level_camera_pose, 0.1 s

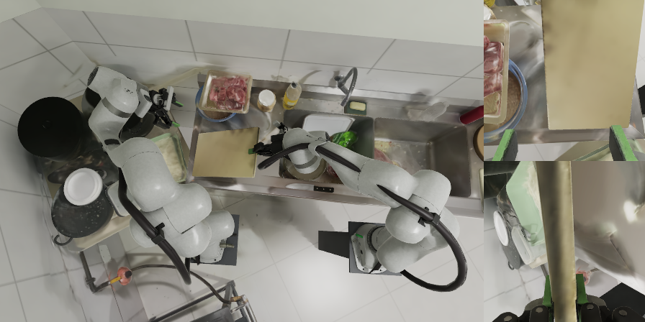R 47 1268 325, -81 59 2, 58 81 -9, 20. L -245 1097 429, 62 78 -7, -10 -1 -99, 80. Camera 1473, 0 98 22, 100 0 0
R512817331419559502558581491020 L439774357562578493490499401080

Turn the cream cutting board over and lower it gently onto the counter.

R523829330410543504543590493000 L439774357563578493490499401080
